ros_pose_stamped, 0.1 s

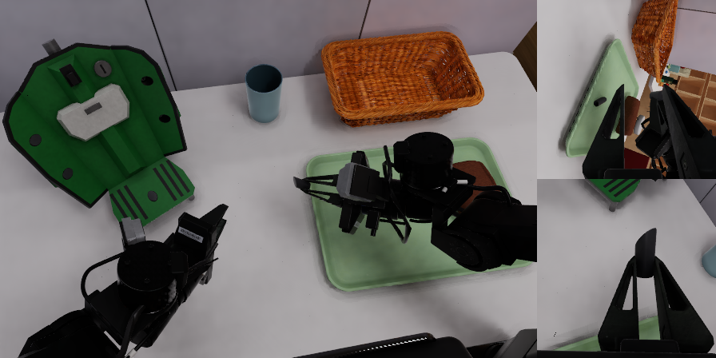R 303 -58 140, 44 85 -30, 88 -36 31, 12. L 267 81 151, 74 -52 -42, 35 -22 91, 29. Camera 69 47 674, 43 -7 -90, -16 -99 0
right_pose: {position: {x: 0.3033, y: -0.0577, z: 0.1403}, orientation: {x: -0.612, y: -0.524, z: -0.550, w: 0.220}}
right_gripper: {position: 0.0124}
left_pose: {position: {x: 0.2669, y: 0.0806, z: 0.1507}, orientation: {x: 0.743, y: 0.396, z: 0.243, w: 0.482}}
left_gripper: {position: 0.0288}

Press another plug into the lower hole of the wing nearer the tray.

right_pose: {position: {x: 0.3004, y: -0.0382, z: 0.1403}, orientation: {x: -0.544, y: -0.559, z: -0.587, w: 0.217}}
right_gripper: {position: 0.0000}
left_pose: {position: {x: 0.2636, y: 0.0696, z: 0.1672}, orientation: {x: 0.701, y: 0.436, z: 0.190, w: 0.531}}
left_gripper: {position: 0.0290}
